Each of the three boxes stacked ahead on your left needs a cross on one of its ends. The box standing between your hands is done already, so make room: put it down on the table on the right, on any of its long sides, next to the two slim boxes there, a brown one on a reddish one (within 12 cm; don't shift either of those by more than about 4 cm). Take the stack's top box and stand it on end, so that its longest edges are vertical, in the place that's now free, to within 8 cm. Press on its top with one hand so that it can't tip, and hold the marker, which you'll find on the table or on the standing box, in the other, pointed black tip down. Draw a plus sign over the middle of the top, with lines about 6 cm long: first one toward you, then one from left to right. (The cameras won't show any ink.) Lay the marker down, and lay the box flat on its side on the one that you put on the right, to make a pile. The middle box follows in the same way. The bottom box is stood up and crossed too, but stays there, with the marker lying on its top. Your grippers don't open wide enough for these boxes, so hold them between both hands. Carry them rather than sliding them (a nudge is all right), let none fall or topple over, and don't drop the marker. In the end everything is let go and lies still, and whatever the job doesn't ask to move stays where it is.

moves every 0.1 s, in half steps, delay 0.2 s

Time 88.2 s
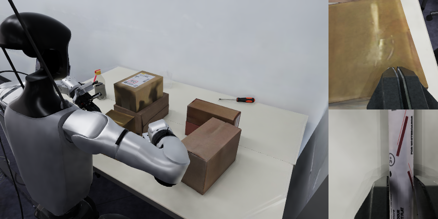C531 R491646400484593534592501539015e504590346 L447611422573546450440507420000e371588427

L498506500
R500498502502500500526 L498506500
R498500502502500500526 L498506500
R500500500500500500521 L498506500
L498506500
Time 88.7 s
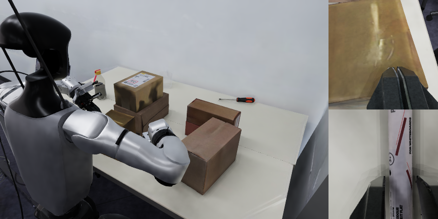C531 R491646401484592535592501539036e504590347 L447611422573546450440507420000e371588427

L498506500
L498506500
L498506500
R500488500 L498498500
R500476500 L498488500
R498460500 L498476500
R498452498 L500464500
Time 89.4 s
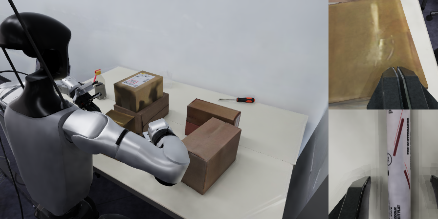C531 R492644401485593535592501539039e504589347 L447611422573547450441506420000e371587427

R490460503503496506500 L497464506498498496540
R483470508506494513500 L492472515495498495540
R468472516509486525500 L481480528493496493532
R461466525514482533500 L478482539491494491512
R463466528516478536500 L479490541491492489500
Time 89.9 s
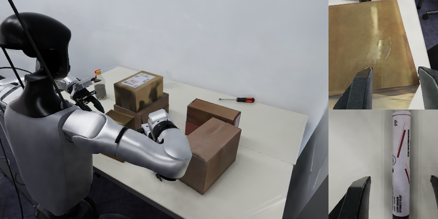C531 R488637402477590536590506543039e505586347 L444607424572547449442501419041e370585427

R465468526516478536500 L482498538490492487500
R471472526514476535500 L486510532491492489500
R471472526514474535500 L489516527491492489500
R473476525514472535500 L492526521491492489500
R474478523514472535500 L494534517489492489500
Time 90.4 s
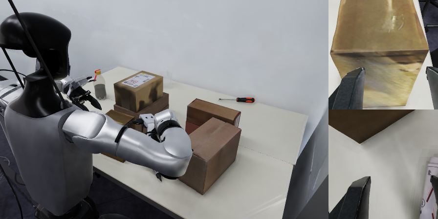C531 R480630407447576538577524559039e505586348 L439610431577539450447495415042e368588425

R480480522512474531500 L499538512489494491500
R484482520509476527500 L503536510491494493500
R490486515508480521500 L503530508493494495500
R493490511506484517500 L502524504495496495500
R495492509506488513500 L504518502498496496500
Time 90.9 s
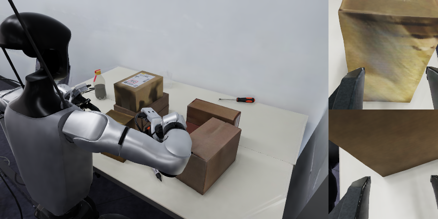C531 R475626412425558531558534574039e505590353 L439618433581531451451490413042e369594423

R495492509505490511500 L506514501498498496500
R495494509505490509500 L506514501498498496500
R497494506503492508500 L506510503
R497494506503492508500 L508508501499498494500
R497492506503492508500 L508508501
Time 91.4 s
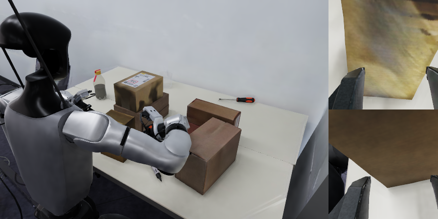C531 R474626413418551527549536579039e505592357 L439623433583528451453487413042e370598422

R497494506503494506500 L506502501
R498496504 L504500502
R498496502 L504494502
R498494502 L504494502
R498494502 L504494502
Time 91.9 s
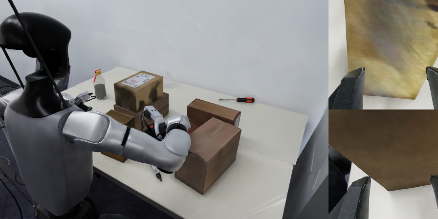C531 R474625414416549524545537581039e504593358 L440625433583528452454487412042e371599422

R498496502 L504494502
R498496502 L504494502
L502496502
hold
hold
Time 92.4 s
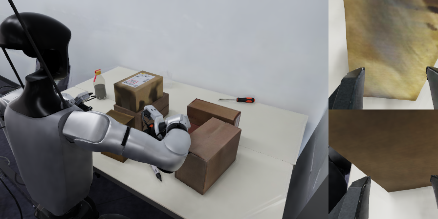C531 R474625414416548524545537581039e504593359 L440624433583527452453488413042e371599422

hold
R491500505 L511498495
R481500510 L523498487500498500500
R471500513 L530498478
R467500512500498500500 L531502474
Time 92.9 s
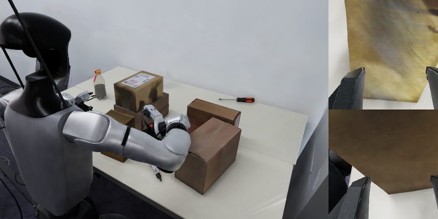C531 R472624415416548525545537582039e504593359 L442623432584526453454488412042e371600422

R467498510502496504500 L527498477498502498500
R469494508505494505500 L520496478498504496500
R480494504504496504500 L510498485
R478492503504494504500 L508496485500506496500
R476492503505492505500 L510494483499506494500
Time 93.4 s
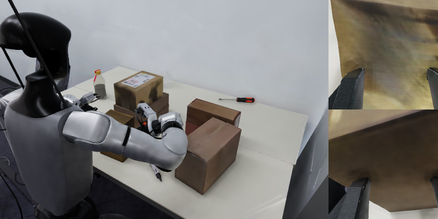C531 R468624417415547524544536582039e504594361 L446623429584525453454488412043e372601422

R478492503505492505500 L510494483497506494500
R478492503505494505500 L510494485497506494500
R478484501505494505500 L508486485498504496500
R478476501505494505500 L508480485498504496500
R478468501505494505500 L508472485497504494500
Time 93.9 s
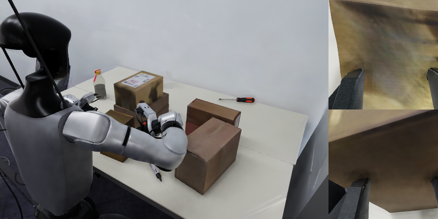C531 R468624417415548524544537582039e504594361 L447623429584526452454488412043e372601423

R480462504507494507500 L509466487497504492500
R480468504509494507500 L509472489499504492500
R480478504509492507500 L509480487499504494500
R480482504507492505500 L509486487499504494500
R480484504507492505500 L509486487497504494500
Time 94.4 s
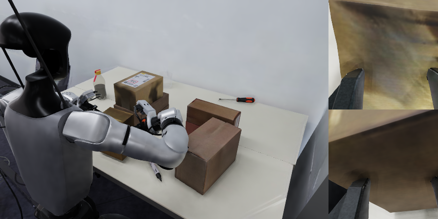C531 R468621417415548524544537582039e504592361 L446620429584526452454488412043e372599423

R480486504507494505500 L509488487497504492500
R480488502507494507500 L509488487497504492500
R480488502507494507500 L509488487497504492500
R480488502507494507500 L509488487497504492500
R486480500512494501500 L514480484503506490500
R491472495518494496500 L520472480509506487500
R512456482527496487500 L541456469520508478500
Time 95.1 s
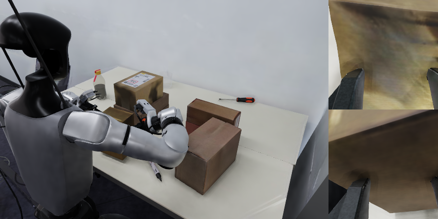C531 R468621417416548524544537582039e505591359 L447620429584526452454488412043e372599423

R531448474534496482500 L558446461527510471500
R545440471538498479500 L572440457530510466500
R547438474540496479500 L572444457531510468500
R550436478542496479500 L570448462531510468500
R549434484542496479500 L569452466531508470500
